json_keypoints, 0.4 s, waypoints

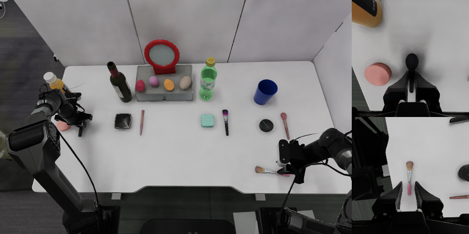R 181 -317 72, -9 33 -94, 97 -17 -15, 29. L 366 461 14, 0 0 -100, 1 -100 0, 14. Camera 0 9 854, 43 5 -90, 2 -100 -5
{"right": {"points": [191.7, -356.7, 184.5, 156.7, -313.4, 75.4, 204.4, -321.6, 67.8]}, "left": {"points": [366.8, 460.9, 133.9, 366.6, 444.1, 13.9, 366.4, 477.8, 13.9]}}

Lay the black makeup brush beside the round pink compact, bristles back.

{"right": {"points": [188.9, -354.7, 173.5, 153.0, -311.8, 64.5, 201.6, -319.7, 56.8]}, "left": {"points": [365.8, 461.2, 135.6, 366.8, 437.1, 15.5, 366.3, 485.9, 15.6]}}
